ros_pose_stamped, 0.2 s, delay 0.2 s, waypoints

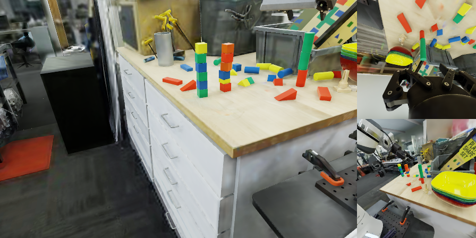R 437 -89 230, 24 -67 -71, 94 34 0, 88. Camera -91 565 300, 82 -33 -46, -40 -91 -6
pose: {position: {x: 0.4370, y: -0.0886, z: 0.2295}, orientation: {x: 0.530, y: 0.757, z: -0.222, w: 0.312}}
gripper: {position: 0.0878}

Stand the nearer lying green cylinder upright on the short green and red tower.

pose: {position: {x: 0.4384, y: -0.0889, z: 0.2319}, orientation: {x: 0.530, y: 0.757, z: -0.221, w: 0.312}}
